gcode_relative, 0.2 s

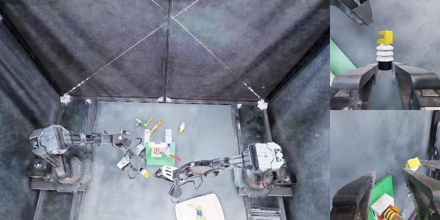R -23 23 74, -7 72 -69, 8 70 71, 42. L 13 111 69, -48 -48 -73, -71 71 0, 20. Camera -214 17 1256, 43 -1 -90, 2 -100 3

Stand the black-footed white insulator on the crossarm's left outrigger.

T1 G91 G1 X-7.8 Y-5.2 Z5.9 A9.2 B10.0 C3.1 S42.4
T2 G91 G1 X-16.8 Y-8.4 Z1.0 A-1.2 B1.3 C-1.3 S0.0
